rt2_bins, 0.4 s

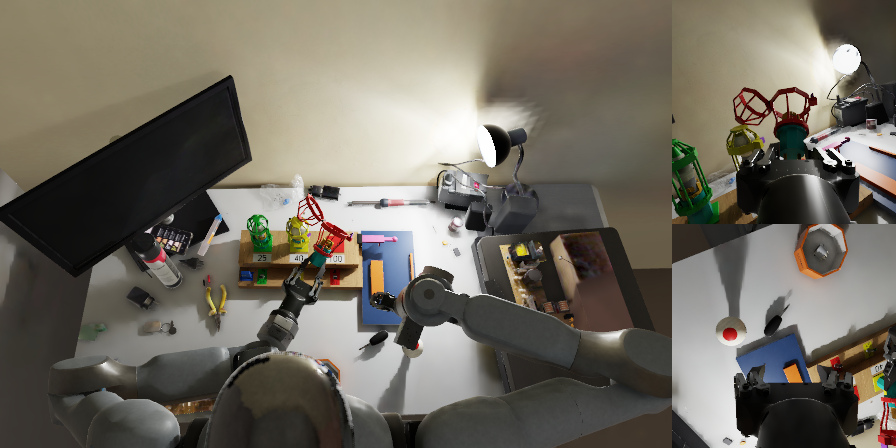R 315 -196 161, 23 15 -96, 36 90 22, 76. L 452 -31 160, 89 -44 -13, -46 -86 -22, 34. Camera -20 -39 1305, 44 -3 -90, -2 -100 2

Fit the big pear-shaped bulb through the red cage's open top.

0 105 101 117 113 151 123 62 128 128 128 128 128 128 255
